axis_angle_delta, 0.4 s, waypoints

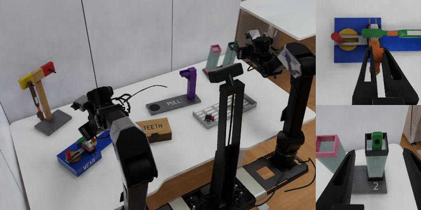R 433 -422 196, 96 -23 -13, -24 -97 -1, 59. L 289 354 167, 67 25 -70, 36 -93 1, 12. Camera -504 504 922, 68 -36 -65, -48 -88 -1

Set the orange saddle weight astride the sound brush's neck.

right position: 0.0 0.0 0.0; rotation: -0.14 -0.99 0.10 0.1; gripper: 6.0
left position: 3.9 -2.1 0.7; rotation: 0.48 0.87 0.05 0.9; gripper: 0.0
